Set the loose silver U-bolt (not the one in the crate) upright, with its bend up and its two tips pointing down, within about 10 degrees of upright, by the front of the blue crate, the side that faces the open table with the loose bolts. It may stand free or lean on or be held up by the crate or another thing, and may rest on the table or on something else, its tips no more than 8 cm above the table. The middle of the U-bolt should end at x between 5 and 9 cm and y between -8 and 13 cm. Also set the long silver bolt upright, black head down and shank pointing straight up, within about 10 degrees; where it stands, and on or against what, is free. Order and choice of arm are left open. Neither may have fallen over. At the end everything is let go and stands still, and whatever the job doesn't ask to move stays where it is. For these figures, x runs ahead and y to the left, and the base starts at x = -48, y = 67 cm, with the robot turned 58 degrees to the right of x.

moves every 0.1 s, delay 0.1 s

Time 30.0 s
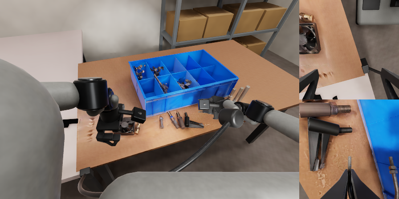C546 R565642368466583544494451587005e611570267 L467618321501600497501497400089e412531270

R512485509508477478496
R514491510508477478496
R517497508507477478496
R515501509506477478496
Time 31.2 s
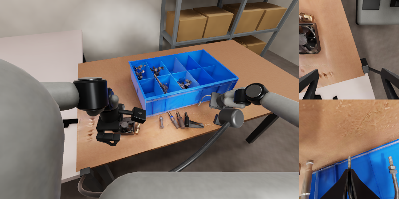C546 R579645379501584554401494512004e605569279 L467618321501600497501497400089e412531270

R493522521503490492496
R489520524502495498496
R484514523e473515520
R488504516
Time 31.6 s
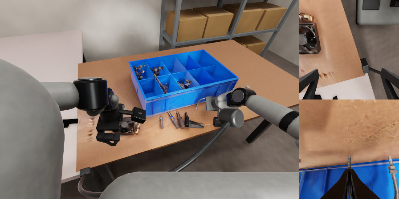C546 R578654386503583556400501503004e598573284 L467618321501600497501497400089e412531270

R492497508
R497496504
R499497503
R500497502
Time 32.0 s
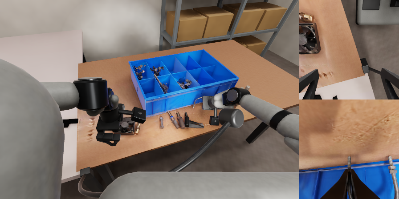C546 R576654388502583556400500503004e595575287 L467618321501600497501497400089e412531270

R499496502
R499497502
R499498501
R499498501
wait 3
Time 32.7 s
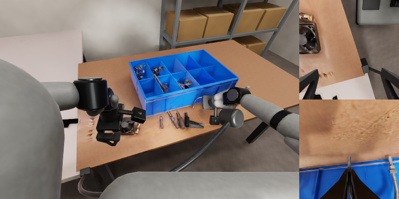C546 R576654389501582557400500503005e595575287 L467618321501600497501497400089e412531270

hold
R499500501
R499500502
R500499503
R499500503
R499501502
R499501501
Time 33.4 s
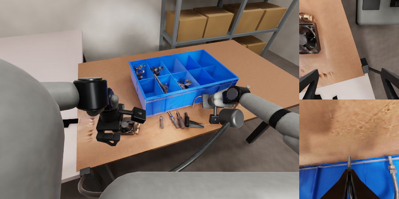C546 R576653390501582557400500502005e594574288 L467618321501600497501497400089e412531270

R499500502e498493506
R500500502e497492507
R499499504
R499500503
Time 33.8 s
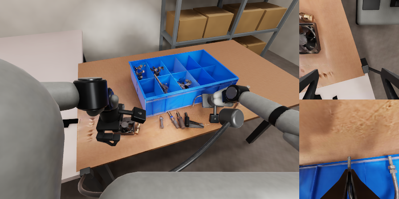C546 R576653391502583556400501502004e594573289 L467618321501600497501497400089e412531270

R498500503
R496500504
R500500500500500500496
R500500500
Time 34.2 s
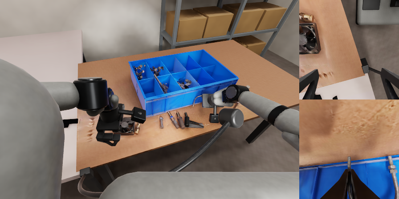C546 R576653391502583556400500503004e593573290 L467618321501600497501497400089e412531270

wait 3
R500501501
R500502501
R500503501
R499505500
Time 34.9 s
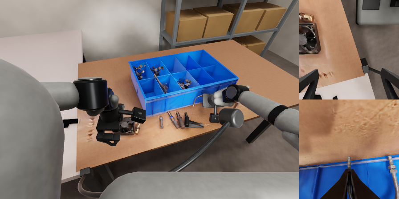C546 R577653391502583556400501503004e593573290 L467618321501600497501497400089e412531270

R498506500
R498506500
R497506500
R497507499
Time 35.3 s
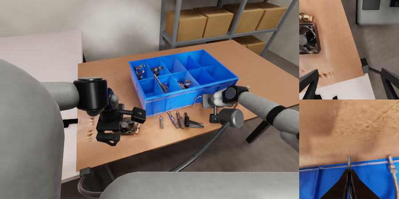C546 R577654391502583556400501503004e592573290 L467618321501600497501497400089e412531270

R497507499e497497504
R497507499e497496504
R500500500
R500500500500500500496
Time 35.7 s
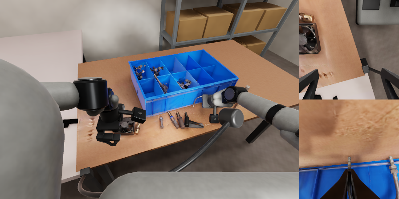C546 R577655392502582557400501502005e592572291 L467618321501600497501497400089e412531270

R500503498
R500503498
R500503498
R500503498499500500540
R500503498499500500540
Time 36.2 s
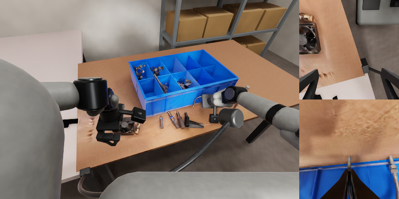C546 R577655392502582557400501502013e592571291 L467618321501600497501497400089e412531270

R500503498500500500530
R498502498500500500510
hold
hold
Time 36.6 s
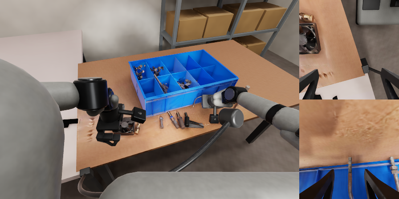C546 R577655392502582557400501502043e592571291 L467618321501600497501497400089e412531270

hold
R500500497
R500500495
R503498490
R505499484
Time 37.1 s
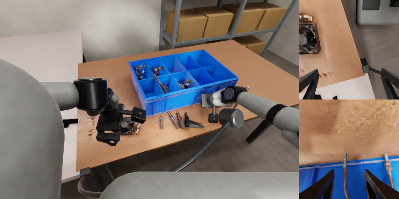C546 R575653391501582558400501501043e594571289 L467618321501600497501497400089e412531270

R505495477
R506492475
R507492477
R508494482
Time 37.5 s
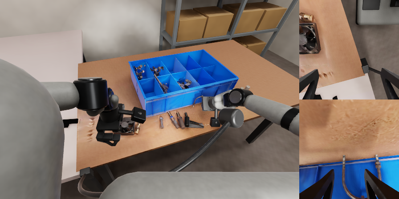C546 R575650383501582558400501501043e601568284 L467618321501600497501497400089e412531270

R506495485
R505496488
R505497490
R504498491
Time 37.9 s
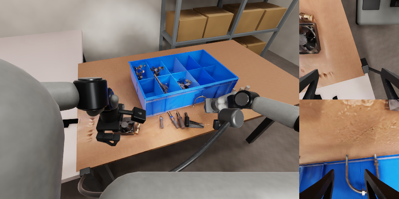C546 R575648378502582558400501501043e605565280 L467618321501600497501497400089e412531270

R503499492
R503499493
R503498493
R503498492
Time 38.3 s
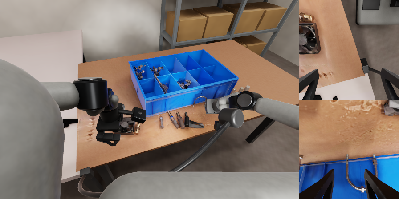C546 R575647376502582558400501501043e606563279 L467618321501600497501497400089e412531270

R503500494
R503501497
R503502498
R503502499
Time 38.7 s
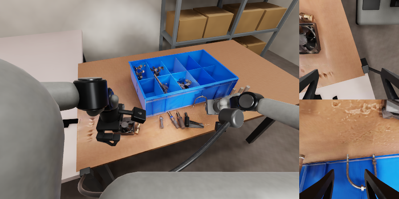C546 R576646375502582558400501501043e607562278 L467618321501600497501497400089e412531270

R503502499
R502501499
R502501499
R502501499
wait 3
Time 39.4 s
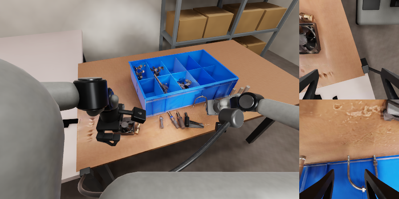C546 R576647374502582557400502502043e607563278 L467618321501600497501497400089e412531270

hold
hold
hold
hold
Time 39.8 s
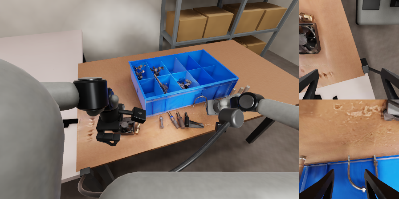C546 R576647374502582557400502502043e607562278 L467618321501600497501497400089e412531270

hold
hold
hold
hold
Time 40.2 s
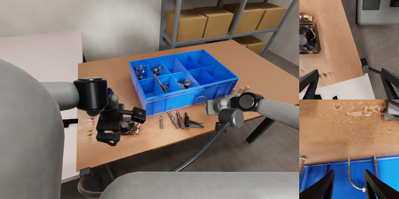C546 R576647374502582557400502502043e607562278 L467618321501600497501497400089e412531270

hold
hold
hold
hold
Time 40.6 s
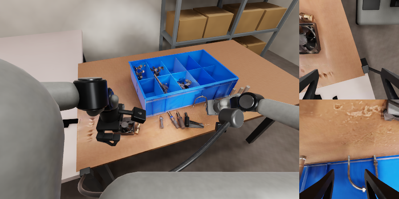C546 R576647374502582557400502502043e607562278 L467618321501600497501497400089e412531270

done
